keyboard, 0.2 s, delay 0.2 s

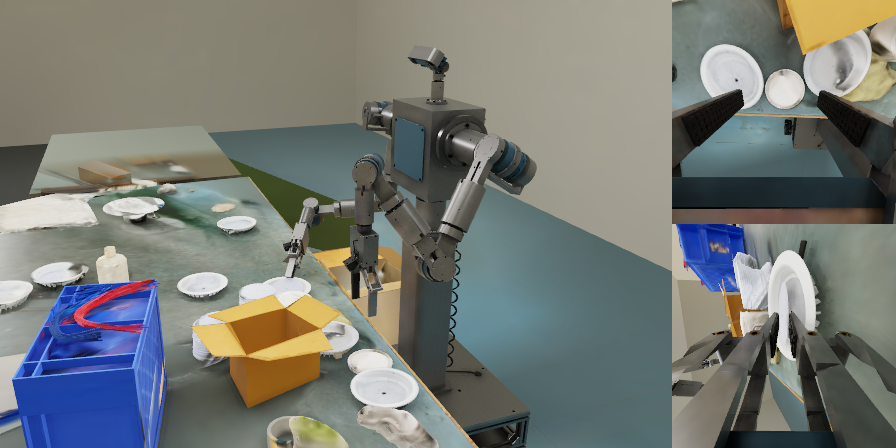R -157 859 1844, -17 42 -89, 8 91 41, 13. L 71 731 1373, 1 100 0, -37 0 93, 92. Camera 908, 0 34 94, 100 0 0

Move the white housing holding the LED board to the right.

R> a1 r4 w5 i2 z2
